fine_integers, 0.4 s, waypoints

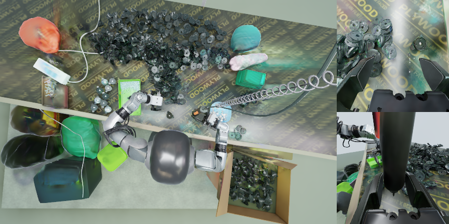R 198 -115 166, 37 93 -4, 92 -37 -10, 35. L 246 83 95, 2 -67 -74, -100 6 -8, 81. Camera 144 27 851, 6 1 -100, 11 -99 0
19843,-11481,16630,-15487,-9445,-13872,3452,24629,8307,9539,17264,-18943,7397,8112

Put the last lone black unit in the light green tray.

19845,-11480,16634,-15484,-9439,-13883,0,23465,6097,8524,10666,-24922,3504,8130
